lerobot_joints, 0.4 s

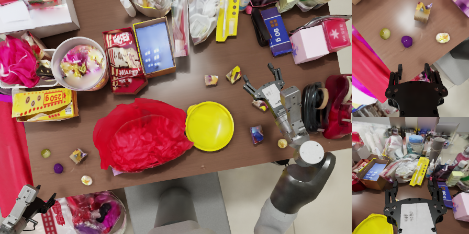R joints -4 14 32 -126 3 49 46, 461 -336 273, 94 24 -26, 25 -97 2, 70. L joints 60 44 -48 -118 -13 32 -60, 233 407 69, 39 -31 -87, -62 -78 0, 53. Camera 358 -74 1175, 4 -1 -100, -20 -98 0
{"right_j1.pos": -4.3, "right_j2.pos": 13.9, "right_j3.pos": 31.9, "right_j4.pos": -125.7, "right_j5.pos": 3.5, "right_j6.pos": 48.6, "right_j7.pos": 45.6, "right_grip.pos": 100, "left_j1.pos": 60.3, "left_j2.pos": 44.4, "left_j3.pos": -48.0, "left_j4.pos": -118.1, "left_j5.pos": -13.4, "left_j6.pos": 31.9, "left_j7.pos": -60.0, "left_grip.pos": 76}

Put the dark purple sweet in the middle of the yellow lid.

{"right_j1.pos": -4.3, "right_j2.pos": 13.9, "right_j3.pos": 31.9, "right_j4.pos": -125.7, "right_j5.pos": 3.5, "right_j6.pos": 48.6, "right_j7.pos": 45.6, "right_grip.pos": 100, "left_j1.pos": 52.6, "left_j2.pos": 50.0, "left_j3.pos": -39.4, "left_j4.pos": -116.8, "left_j5.pos": -15.4, "left_j6.pos": 37.3, "left_j7.pos": -54.7, "left_grip.pos": 75}
